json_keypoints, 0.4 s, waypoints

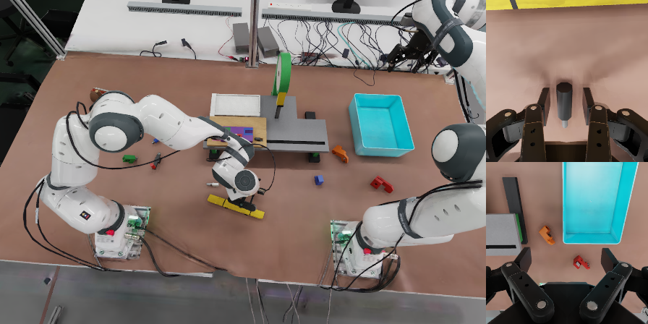R 549 -569 427, -8 -1 -100, 3 -100 0, 87. L 193 -42 19, 25 -7 -97, 29 96 1, 37. Camera -163 -22 1113, 41 2 -91, 7 -100 1
{"right": {"points": [558.8, -568.6, 546.5, 547.6, -515.6, 426.7, 550.4, -623.1, 427.1]}, "left": {"points": [162.9, -33.4, 135.3, 201.3, -14.3, 19.6, 184.6, -68.9, 19.1]}}

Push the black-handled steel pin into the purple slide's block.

{"right": {"points": [558.8, -568.6, 546.5, 547.5, -515.5, 426.7, 550.4, -623.1, 427.1]}, "left": {"points": [163.4, -34.4, 134.2, 201.3, -15.9, 18.2, 184.4, -70.6, 18.1]}}
